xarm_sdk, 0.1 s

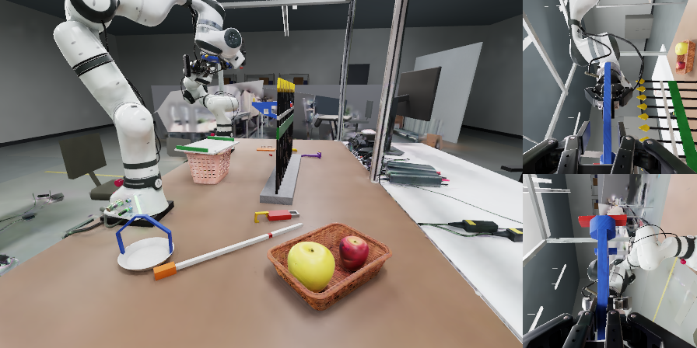R 150 34 619, -43 90 -8, 4 -7 -100, 13. L 64 105 613, 70 -71 8, 4 -7 -100, 39. Camera 556 -1301 454, -14 94 -32, 99 14 0
right.set_servo_cartesian([149.6, 33.8, 619.2, -94.6, -0.5, 25.3])
right.set_gripper_position(126)
left.set_servo_cartesian([63.6, 105.3, 613.3, -85.5, -1.6, -135.6])
left.set_gripper_position(382)

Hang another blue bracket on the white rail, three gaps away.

right.set_servo_cartesian([149.6, 32.3, 619.5, -94.6, -0.5, 25.4])
right.set_gripper_position(3)
left.set_servo_cartesian([57.8, 124.8, 609.2, -84.6, -1.2, -134.6])
left.set_gripper_position(384)
